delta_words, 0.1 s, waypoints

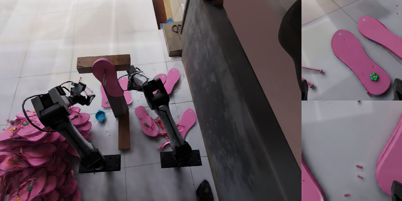R -89 1010 611, -2 96 27, 99 4 -9, 97. L -409 914 524, 40 57 72, 88 -1 -48, 95. Camera 1089, 0 89 46, 100 0 0

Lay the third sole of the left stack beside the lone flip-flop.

R right 51 up 6 away 16 tipaway 1 cw 6 tipright 1 open 1 L right 0 tipaway 0 open 1
